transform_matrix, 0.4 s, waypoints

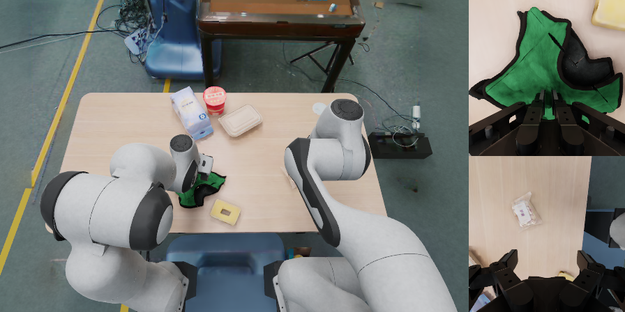R 335 -254 301, 0 -1 -100, -100 -2 0, 85. L 395 152 47, 3 0 -100, -98 20 -3, 10. Camera -1 7 1105, 42 -2 -91, -1 -100 2
right matrix: 0.015 -1.000 -0.002 0.335 -1.000 -0.015 -0.015 -0.254 0.015 0.002 -1.000 0.301; gripper: 0.085
left matrix: -0.200 -0.979 0.026 0.395 -0.980 0.200 -0.003 0.152 -0.002 -0.026 -1.000 0.047; gripper: 0.010

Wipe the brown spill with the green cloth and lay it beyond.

left matrix: -0.215 -0.977 -0.002 0.403 -0.977 0.215 0.004 0.214 -0.003 0.002 -1.000 0.066; gripper: 0.000
